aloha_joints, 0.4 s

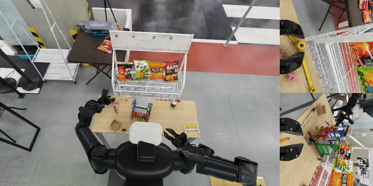R joints -69 -107 132 -141 -39 -16 -12, 267 -186 192, 69 58 -43, 64 -77 0, 23. L joints 110 142 67 -51 97 3 -7, 655 303 18, 66 -26 -70, -36 -93 0, 42. Camera -125 42 1408, 52 -1 -85, 2 -100 3
[1.913, 2.485, 1.169, -0.886, 1.699, 0.054, -0.121, 0.45, -1.209, -1.860, 2.309, -2.458, -0.672, -0.286, -0.216, 0.24]

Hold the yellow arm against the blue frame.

[1.914, 2.486, 1.170, -0.883, 1.699, 0.052, -0.123, 0.00, -1.209, -1.860, 2.309, -2.458, -0.672, -0.286, -0.216, 0.25]
